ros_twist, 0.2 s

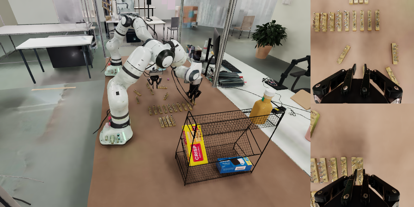R 616 -274 59, 3 -1 -100, 100 -3 3, 22. L 330 -41 93, 0 -19 -98, -100 2 -1, 34. Camera 41 -1402 865, 17 81 -57, 98 -21 0

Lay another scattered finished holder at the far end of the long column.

right_twist: {linear: {x: 0.025, y: -0.024, z: -0.027}, angular: {x: -0.01, y: -0.01, z: 0.01}}
right_gripper: {position: 0.000}
left_twist: {linear: {x: -0.122, y: -0.256, z: -0.003}, angular: {x: 0.01, y: 0.01, z: 0.02}}
left_gripper: {position: 0.034}
